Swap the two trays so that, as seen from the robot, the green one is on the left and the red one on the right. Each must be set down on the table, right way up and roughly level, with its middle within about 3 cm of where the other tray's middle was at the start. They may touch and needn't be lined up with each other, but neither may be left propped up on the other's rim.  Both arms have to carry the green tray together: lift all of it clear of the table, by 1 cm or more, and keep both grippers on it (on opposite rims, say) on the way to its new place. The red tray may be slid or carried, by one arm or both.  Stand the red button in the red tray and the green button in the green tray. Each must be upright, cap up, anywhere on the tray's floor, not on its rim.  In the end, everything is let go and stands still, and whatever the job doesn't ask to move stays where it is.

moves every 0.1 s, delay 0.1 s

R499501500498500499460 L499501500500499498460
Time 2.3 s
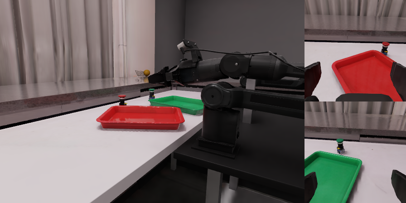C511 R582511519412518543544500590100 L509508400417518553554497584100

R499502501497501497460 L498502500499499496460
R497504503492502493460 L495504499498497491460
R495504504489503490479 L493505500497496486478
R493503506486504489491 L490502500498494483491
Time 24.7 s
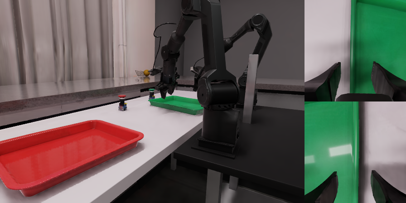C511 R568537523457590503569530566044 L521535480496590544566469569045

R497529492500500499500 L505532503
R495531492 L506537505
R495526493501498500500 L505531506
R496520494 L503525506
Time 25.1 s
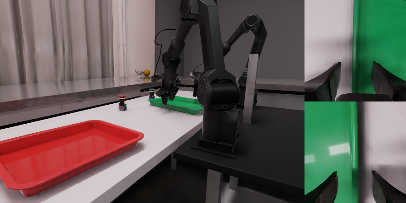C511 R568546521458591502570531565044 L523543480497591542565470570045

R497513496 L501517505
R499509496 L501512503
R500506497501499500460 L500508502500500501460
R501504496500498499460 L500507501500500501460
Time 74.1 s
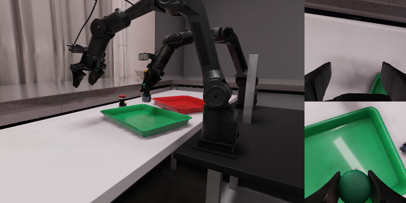C511 R495524449449584481467501594036 L437517430454586524541497591071

R501503498 L485498488498498504500
R501503498 L486498489498499504500
R501503498 L490498491498499504500
R501503498 L492498492497500503500
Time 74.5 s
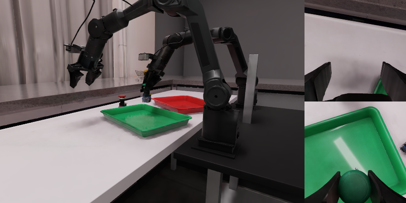C511 R495524449449584481467501594036 L435517429453585523539496592071

R501503498 L493498493498500503500
R501503498 L494498494498501503500
R500502499 L495498493497501503500
L494498493497501503500
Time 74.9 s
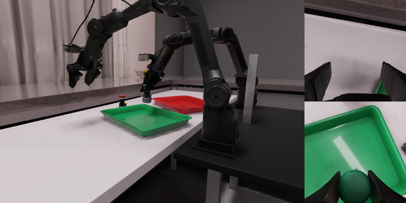C511 R495525449449584482466500594036 L434517429453585523538497592071

L495499493497501503500
L495499493497501503500
L495499493497501503500
L495499493497501503500
L495499493497501503500
L495499493497501503500
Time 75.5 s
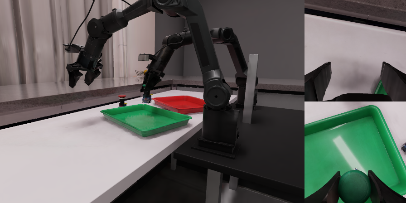C511 R495525449449584482466500594036 L434517428452585523538497592071

L496499494498501503500
L497499496
L498499498
hold
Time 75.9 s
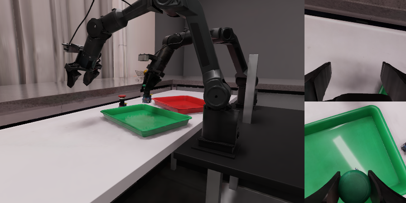C511 R495525449449584482466500594036 L433517427451585521538499592071

hold
R501507500
R501514500499499500490
R501526500
R501535500
R500532499
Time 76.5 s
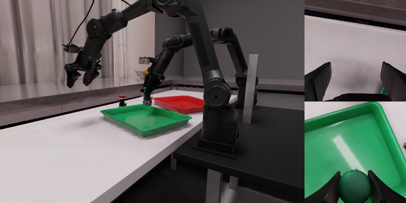C511 R496529449450584482466500594036 L433517427451585521539499592071

R499526498
R499517498
R499512499
R500510499
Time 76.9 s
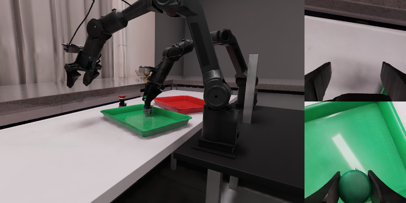C511 R496537449450585482465499594036 L433517427451584521539499592071

R500509499
R501507499
R501505499
R501503499499500500530 L504501506500501499500
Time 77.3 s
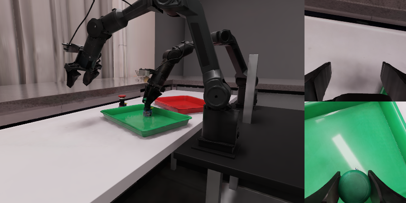C511 R496539449450585482465499594036 L433516427451584521539499592071

R500501499499500500530 L508502511500503499500
R501498499499500500525 L516504522500506499500
R502495500499500500506 L524506532499509499500
R502494500 L525506535500509499500
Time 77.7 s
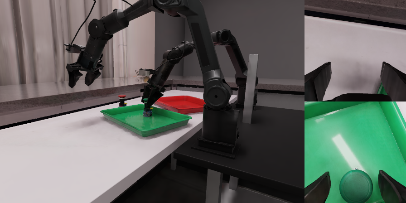C511 R496539449450585482465499594064 L435517429452585522541499591071

R504490500 L526505536500510499500
R506486501 L526505536500510500500
R507483502 L528506538500510500500
R511478508499501500500 L529506539500510499500
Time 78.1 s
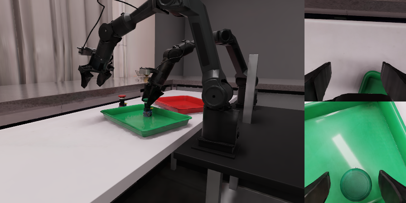C511 R496537449449584482465499594065 L443519440455585527551500586071

R514476515500502499500 L529507539499510499500
R516474520500503499500 L528507538499510499500
R514482531499507499500 L528508538499510499500
R513490539499509500500 L528509538500510498500
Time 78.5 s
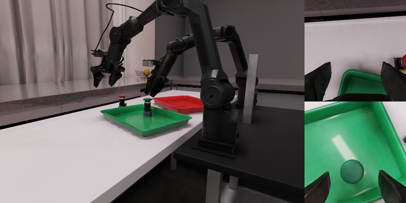C511 R500529452449584482467499594065 L452520452458585532561501579071

R512497544499511500500 L528510539500510498500
R511500545500511500500 L527509538500510498500
R510500546500511501500 L527508538500510499500
R510500545500511501500 L525507536500509499500
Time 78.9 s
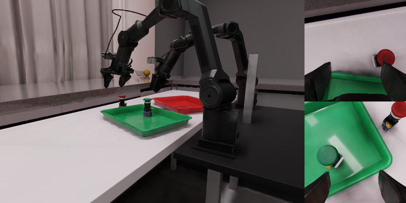C511 R504527465448584488477500597065 L460522463462586536570501572071

R510501545500510500500 L520506529500507498500
R511501546500510500500 L515505523500505499500
R511502545500509500500 L512505516499504498500
R511502545500510500500 L509504511
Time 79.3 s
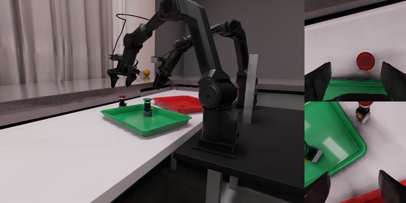C511 R507526480446584494489500599065 L465523471465585539575501566071

R512503544500510500500 L507504507
R512503543500511500500 L506504504
R512504544500511500500 L505504503
R512504545500512500500 L505504503
